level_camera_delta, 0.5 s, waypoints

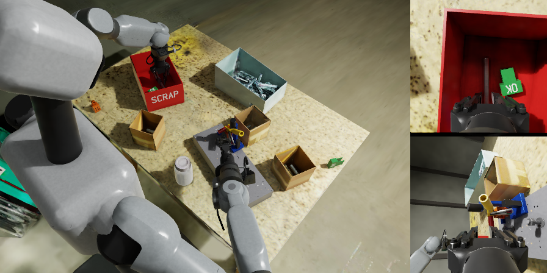R 72 885 685, -4 26 96, 14 96 -26, 27. L -210 1017 1119, -2 100 2, -89 0 -46, 24. Camera 1045, 0 79 61, 100 0 0

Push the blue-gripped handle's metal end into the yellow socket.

R500500500500500500502 L500510500500500500496
